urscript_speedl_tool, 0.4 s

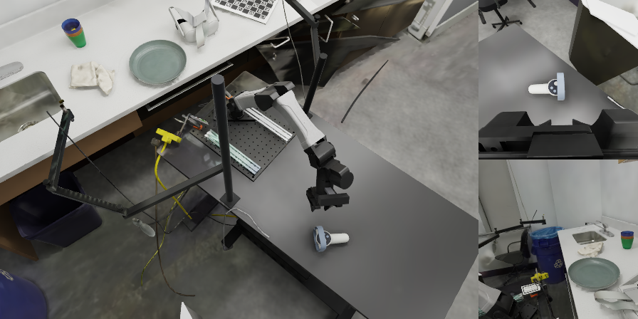R 301 1187 415, 5 77 -63, -99 -2 -11, 44. Camera 1208, 1 89 46, 100 -2 0

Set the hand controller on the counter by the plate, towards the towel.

speedl(in_tool([-0.004, -0.003, 0.000, 0.02, 0.00, 0.00]), a=5)
rq_move(105)
